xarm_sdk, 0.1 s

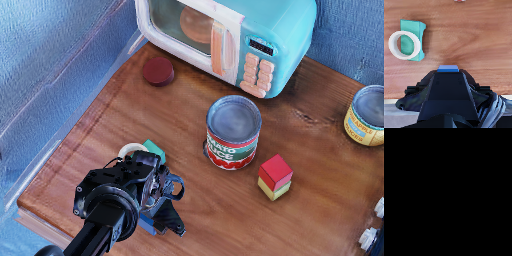R 277 90 49, 12 2 -99, -5 -100 -3, 30. Camera 94 -88 781, 37 24 -89, 55 -84 0
arm.set_servo_cartesian([277.2, 90.0, 49.0, -178.3, -6.7, -3.0])
arm.set_gripper_position(492)

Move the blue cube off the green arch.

arm.set_servo_cartesian([276.3, 86.5, 40.0, -179.1, -9.0, -1.2])
arm.set_gripper_position(0)
